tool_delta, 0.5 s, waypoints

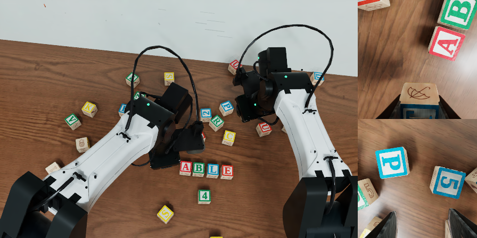R 206 705 396, -11 94 31, 95 1 32, 45. L -11 702 261, 13 99 8, 19 6 -98, 29. Camera 777, 2 89 46, 100 -3 0

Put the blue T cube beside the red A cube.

R514522503490507525501 L512514501498505524490
